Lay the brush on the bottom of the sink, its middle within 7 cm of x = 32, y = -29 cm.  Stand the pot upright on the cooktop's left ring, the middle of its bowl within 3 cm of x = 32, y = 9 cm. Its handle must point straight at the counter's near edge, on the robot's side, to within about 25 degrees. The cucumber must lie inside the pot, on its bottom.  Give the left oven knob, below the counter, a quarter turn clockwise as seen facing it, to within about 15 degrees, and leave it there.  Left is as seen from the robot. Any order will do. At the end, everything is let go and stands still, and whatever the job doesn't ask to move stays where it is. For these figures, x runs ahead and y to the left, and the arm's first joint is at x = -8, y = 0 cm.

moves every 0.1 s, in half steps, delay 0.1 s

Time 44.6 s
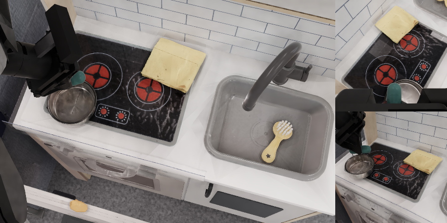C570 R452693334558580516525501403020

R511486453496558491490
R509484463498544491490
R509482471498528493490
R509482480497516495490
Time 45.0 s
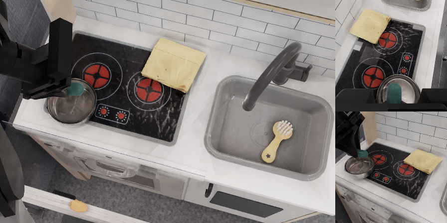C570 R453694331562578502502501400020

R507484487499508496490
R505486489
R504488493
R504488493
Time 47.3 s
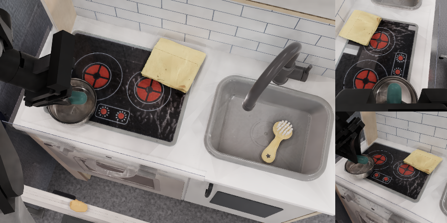C570 R454698328564577499497501400020

R500548498
R500546498
R501544496
R501542494
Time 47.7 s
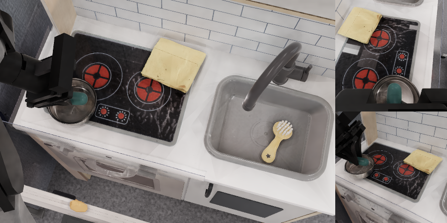C570 R453700329564577500497502400020

R501538494
R501538494494500499490
R501536494494500501514
R501536494494500501514
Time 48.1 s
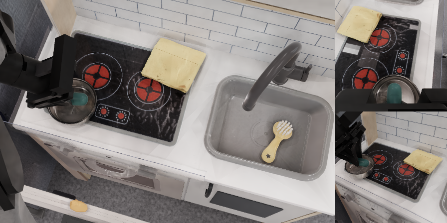C570 R453701329564577500497502400020

R501534494494500499514
R502534492
R502528492
R501518494
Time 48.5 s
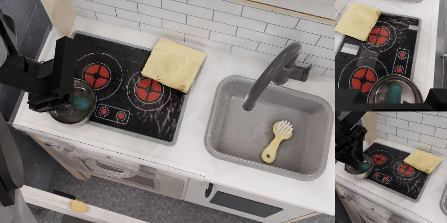C570 R454705328564577498497499400035

R500504500
hold
hold
hold
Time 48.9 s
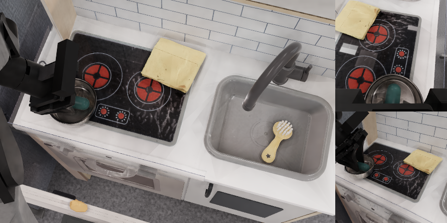C570 R454706328564577498497500400035

hold
R500470498
R501438494496498499500
R504432534500498500500
R505428571
R505448580504496501500
R513484557
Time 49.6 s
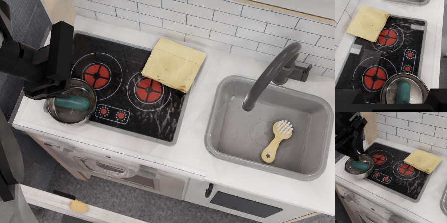C570 R452696340562578504498507400035

R518518511486496497500
R514530493486496497500
R513524491490496498500
R512524493494498499500
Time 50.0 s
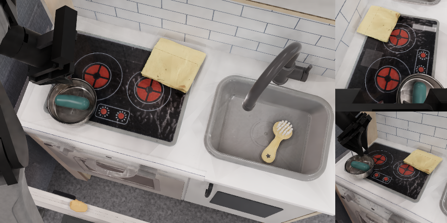C570 R453700341563578501499502400035

R511524497
R510522500
R508518500
R508516500
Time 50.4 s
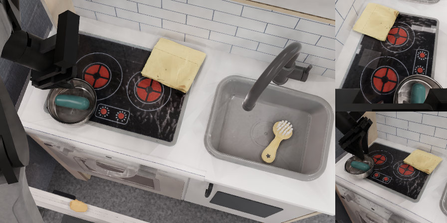C570 R454703340563577500499501400035

R506514499
R502514500
R502512500
R504510499
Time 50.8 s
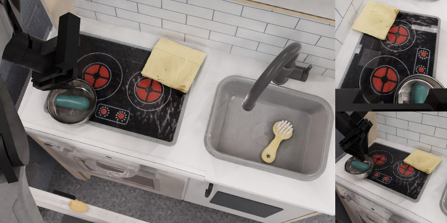C570 R454704340563577500499501400035

R504506499
R504504499
R504504499
R504504499
R504504499
R504502499
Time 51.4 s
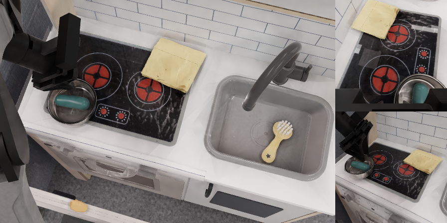C570 R453705340563577500499501400035

R502502499
hold
hold
R502500499499500498465
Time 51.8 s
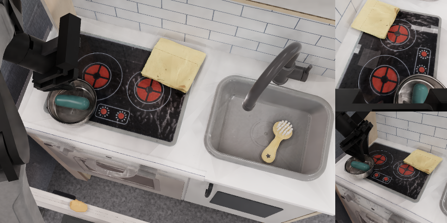C570 R454705340563577500500500400035

R502500499499500498465
R500500500498500500479
R500500500500500500495
R498500500500500500495
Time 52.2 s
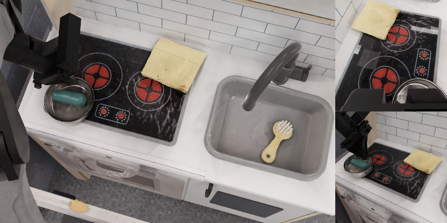C570 R454705340564577500500500400005

R498500500500500500495
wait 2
R496478509502490500495
R494458517502480500495
R491456518502460500495
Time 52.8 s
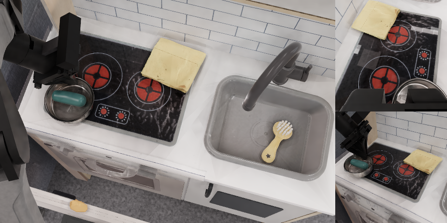C570 R454705340564577500501499400005

R486454523504444501495
R483452529510436502495
R481452537512434501495
R473452543516424502495
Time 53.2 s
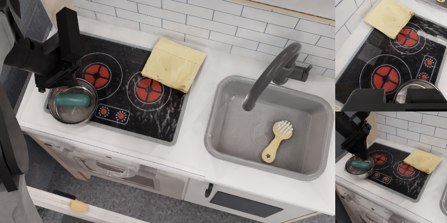C570 R454705339562577510524493403005

R469452544516414504495
R466450539516404504495
R461448542517398508495
R459450542517394508495
